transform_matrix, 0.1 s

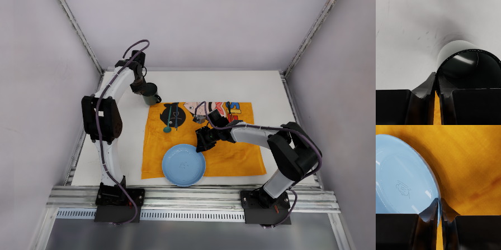R 218 -24 33, 5 65 -76, 60 -63 -49, 4. L 492 271 117, 44 22 -87, 44 -90 0, 5. Camera -111 16 850, 49 1 -87, 2 -100 0
right matrix: 0.796 0.603 0.048 0.218 0.436 -0.628 0.645 -0.024 0.419 -0.492 -0.763 0.033; gripper: 0.004
left matrix: 0.779 0.443 0.443 0.492 0.384 -0.896 0.221 0.271 0.495 -0.002 -0.869 0.117; gripper: 0.005

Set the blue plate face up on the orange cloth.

right matrix: 0.798 0.601 0.046 0.217 0.436 -0.628 0.645 -0.026 0.417 -0.494 -0.763 0.062; gripper: 0.000
left matrix: 0.838 0.293 0.460 0.479 0.249 -0.956 0.155 0.264 0.485 -0.016 -0.874 0.150; gripper: 0.000
